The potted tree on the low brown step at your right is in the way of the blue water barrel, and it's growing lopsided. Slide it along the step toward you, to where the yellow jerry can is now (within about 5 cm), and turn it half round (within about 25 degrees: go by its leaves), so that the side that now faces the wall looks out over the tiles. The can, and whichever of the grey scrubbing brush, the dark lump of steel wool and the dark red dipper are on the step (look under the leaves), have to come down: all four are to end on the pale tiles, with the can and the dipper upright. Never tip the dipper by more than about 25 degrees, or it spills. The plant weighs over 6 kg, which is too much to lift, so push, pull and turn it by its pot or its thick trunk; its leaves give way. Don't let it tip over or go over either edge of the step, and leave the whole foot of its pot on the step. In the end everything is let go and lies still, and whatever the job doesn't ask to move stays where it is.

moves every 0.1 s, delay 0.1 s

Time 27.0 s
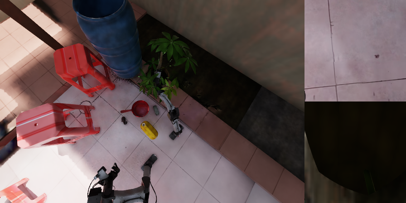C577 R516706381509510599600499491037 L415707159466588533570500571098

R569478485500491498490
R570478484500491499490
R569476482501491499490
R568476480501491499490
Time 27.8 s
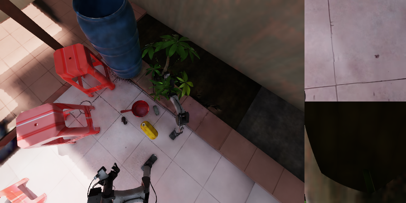C577 R526706373460511591592499540037 L415707159466588533570500571098

R557474475501490501490
R555473474501489501490
R553473473501488501490
R550472471501488502490
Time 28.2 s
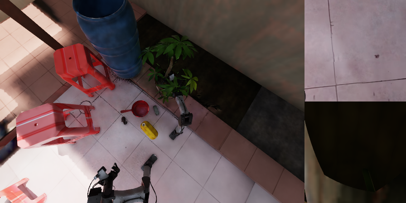C577 R532706368437512577577499563037 L415707159466588533570500571098

R547471470501487502490
R544471469501485502490
R542470468501483503490
R540469468501482503490
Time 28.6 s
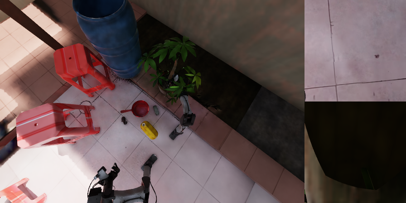C577 R539706361422512561562499579037 L415707159466588533570500571098

R536468468501480504490
R532467468501479504490
R530466468500478505490
R528465466500477505490
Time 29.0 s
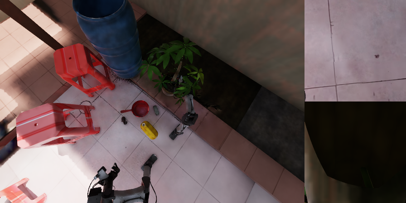C577 R546707355411513545545499589037 L415707159466588533570500571098

R522465472501484505490
R515465479505492506490
R488481481504491506490
R466497477502486506490
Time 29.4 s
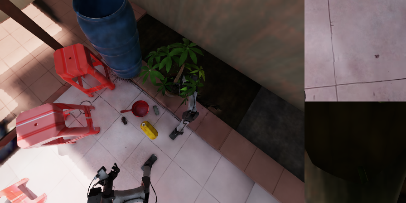C577 R550707352406515532532502595038 L415707159466588533570500571098

R468497477501487506490
R473496478500488506490
R473496479500488506490
R473496479500488506490
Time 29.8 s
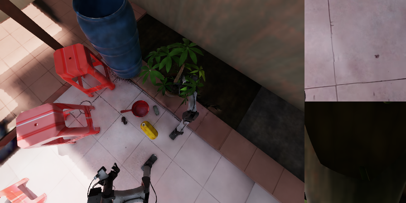C577 R550707352406514532532501595038 L415707159466588533570500571098

R473496479500488506490
R473496479500488506490
R473496478500488506490
R473496479500488506490
R473496478500488506490
R473496478500488506490
R473496479500488506490
R473496479500488506490
R473496479499488506490
R500500500500500500490
hold
R498500499
R497500499
R493496494500495504540
R489491489500492507540
R489492489500492507534
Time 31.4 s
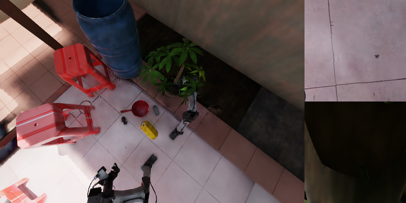C577 R550706352406514532532499595059 L415707159466588533570500571098

R491495489497493506500
R492499490496501505500
R493499493497509504500
R494497490490526506500
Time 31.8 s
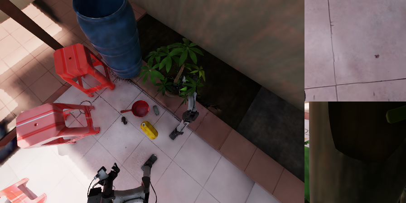C577 R551707353406509534533490594078 L415707159466588533570500571098

R495490490487540507500
R497487493487549508500
R502490500490555508500
R509496506493559507500
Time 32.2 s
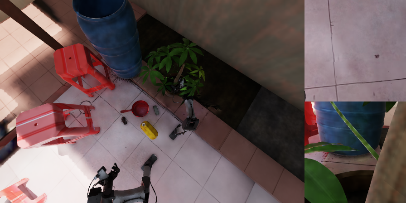C577 R548705350424509564564495577078 L415707159466588533570500571098

R511498502496558505500
R511497498498558505500
R510497493499558504500
R509497489500557504500
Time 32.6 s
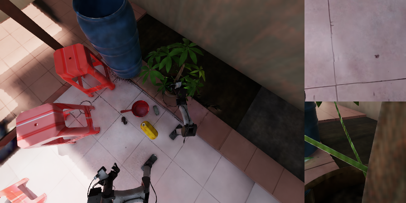C577 R552705355483512598598496517079 L415707159466588533570500571098

R507497486501557504500
R505497486502552504500
R503498489503548503500
R501499488503537503500
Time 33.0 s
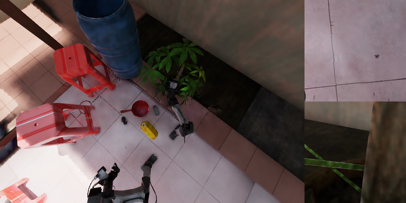C577 R554705353533512594595494468079 L415707159466588533570500571098

R500498488504529503500
R499496490504517503460
R498495492504509503460
R491496496504501503460
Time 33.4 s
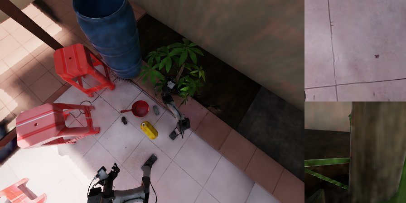C577 R558705350561511578579493439050 L415707159466588533570500571098

R482496502503495504460
R481497503503494503464
R481497503503494503464
R481497502503494503464
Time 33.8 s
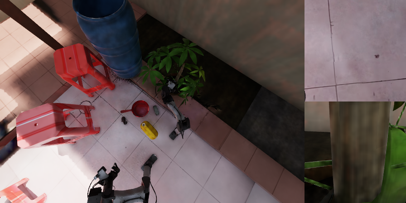C577 R559705350564510576577493436038 L415707159466588533570500571098

R489495500503495503490
R496493498503496502490
R503489494503495502490
R511485490503493502490
R520481484503489502490
R528478479503486502490
R529478475502481501490
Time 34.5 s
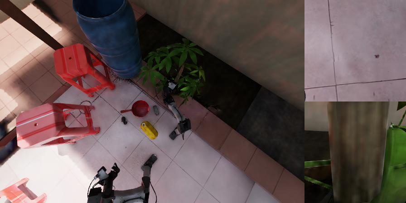C577 R559705349555512583584495445038 L415707159466588533570500571098

R532479473503480501490
R534478471504480500490
R535478471504481500490
R536478471505481500490
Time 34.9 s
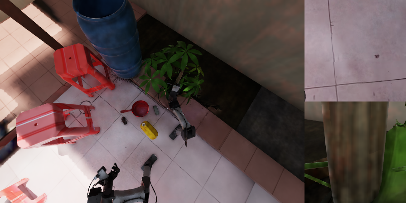C577 R561705344527515595596497473037 L415707159466588533570500571098

R537478470505482500490
R537478469506482500490
R537477469506482500490
R536477468507482501490
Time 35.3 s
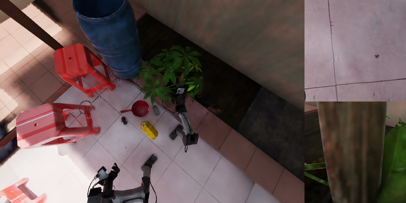C577 R563705339501517598600498499037 L415707159466588533570500571098

R535476468507483501490
R534477468507483501490
R533476467507483502490
R532476466507483503490
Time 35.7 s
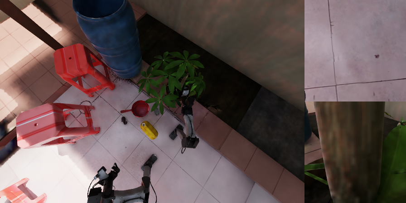C577 R567705333472518594596499529037 L415707159466588533570500571098

R531475466507483504490
R529474466506482504490
R528474467505481505490
R526473468504480505490
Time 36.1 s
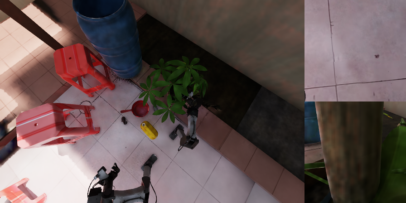C577 R571705325448516584585500553037 L415707159466588533570500571098

R525471468503479505490
R524471467503478505490
R523470465504477505490
R519469472507484505490
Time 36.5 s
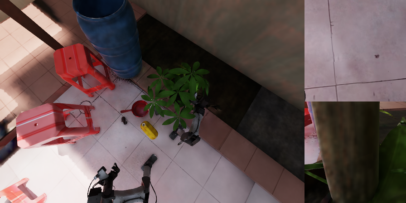C577 R577705318426521564567509574039 L415707159466588533570500571098

R515469482518491503462
R496484488518492505462
R480498487515488506462
R481498487511490508490
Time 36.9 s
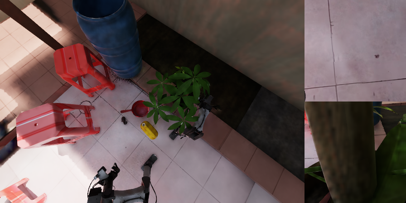C577 R578705315422520559561504579038 L415707159466588533570500571098

R485497488509492508490
R486497488505494509490
R486497489504494509490
R486497489503495509490
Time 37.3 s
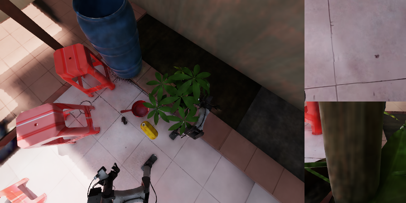C577 R578705315420516557558498582037 L415707159466588533570500571098

R486497489502495508490
R486497489502495508490
R487497489502495508490
R487497490502495508490
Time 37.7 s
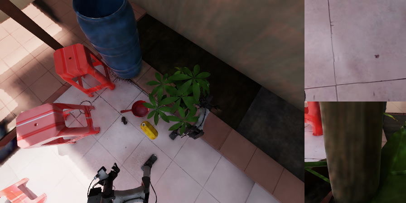C577 R578705315419515557557498582037 L415707159466588533570500571098

R487497490502496507490
R487497490501496507490
R487497490500496507490
R487497490501496507490
R487497490501496507490
R488497490501496507490
R488497490501496507490
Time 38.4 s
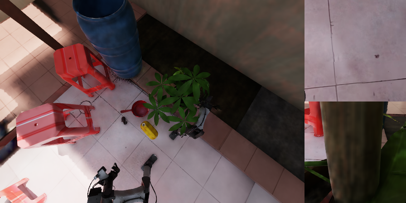C577 R578705314419514556557498582037 L415707159466588533570500571098

R488497491501497507490
R488497491501497507490
R487497490500497507490
R487497490499497506490
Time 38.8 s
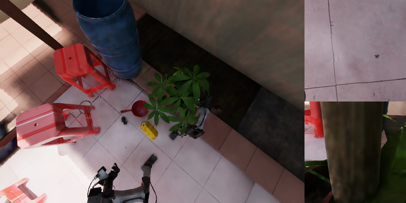C577 R578705314418513556556498583037 L415707159466588533570500571098

R487498490499497506490
R495497493499494506540
R502497496499495506540
R504497501508496501540
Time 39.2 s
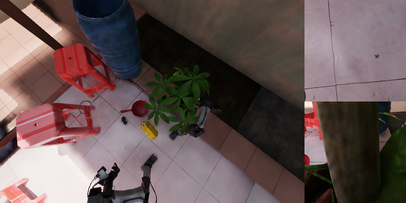C577 R576704312415512551552518583073 L415707159466588533570500571098

R508498505518499492512
R504494499513501495506
R503494497508501498500
R502495496504501500500
